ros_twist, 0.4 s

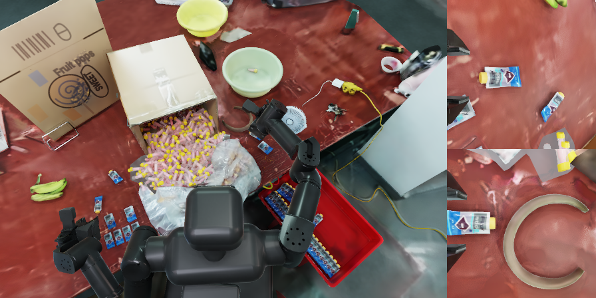R 627 -226 76, 21 15 -97, 80 -60 8, 49. L 201 561 63, 66 3 -75, 6 -100 1, 49. Camera -114 -24 1282, 47 -1 -88, -4 -100 -1

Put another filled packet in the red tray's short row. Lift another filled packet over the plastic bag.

right_twist: {linear: {x: 0.018, y: 0.014, z: -0.075}, angular: {x: 0.00, y: 0.00, z: 0.04}}
right_gripper: {position: 0.050}
left_twist: {linear: {x: 0.061, y: 0.000, z: -0.060}, angular: {x: 0.00, y: 0.00, z: 0.05}}
left_gripper: {position: 0.050}
